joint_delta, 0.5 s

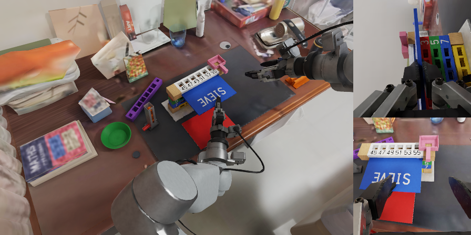R joints -107 -35 92 115 147 -25 45, 575 -131 275, 72 23 -65, 22 -97 -9, 75. L joints -47 -72 119 -108 -43 23 -63, 608 -40 128, 85 -52 0, 0 0 -100, 4. Camera 231 308 814, 47 -22 -86, -44 -90 -1

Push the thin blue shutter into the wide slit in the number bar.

R500500500500500500500501 L501492504567510453538496
